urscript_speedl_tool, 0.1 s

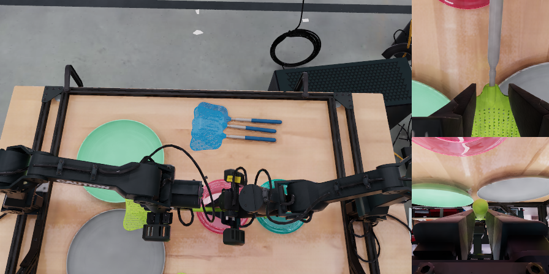R 17 900 165, -81 59 2, -3 -1 -100, 12. L -101 896 169, 5 100 0, -4 0 -100, 28. Camera 1021, 1 93 37, 100 -1 0

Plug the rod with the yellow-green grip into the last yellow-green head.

speedl(in_tool([-0.014, -0.004, 0.014, 0.00, 0.00, 0.00]), a=5) # right
rq_move(255) # right
speedl(in_tool([0.010, 0.002, -0.005, 0.00, 0.00, 0.00]), a=5) # left
rq_move(182) # left
